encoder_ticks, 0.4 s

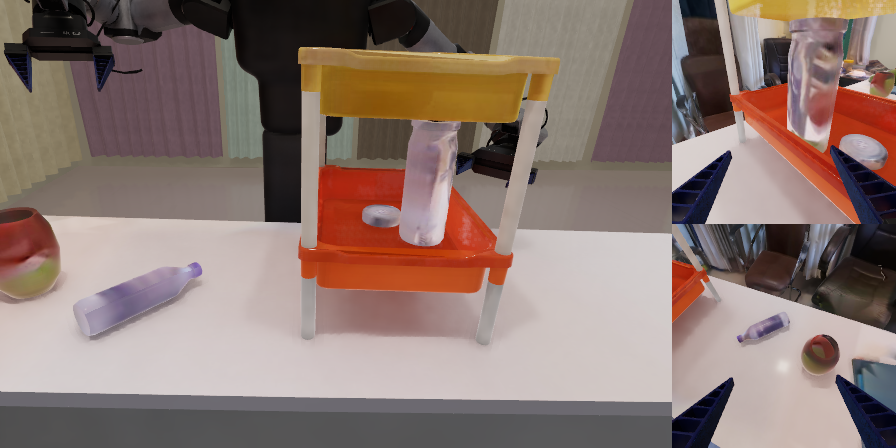R joints 40 -67 -57 -124 -105 58 -114, 334 -408 331, 71 32 -62, 40 -92 -1, 103. L joints 17 52 6 -73 -19 -65 28, 334 381 184, 78 -63 -3, -63 -78 5, 100. Camera 1118 51 412, -92 4 -40, 3 100 4
2499,1290,1401,638,848,2704,755,103,2243,2635,2119,1213,1837,1305,2369,100

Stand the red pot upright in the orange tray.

2485,1293,1429,668,817,2696,798,103,2244,2635,2120,1212,1837,1307,2369,100
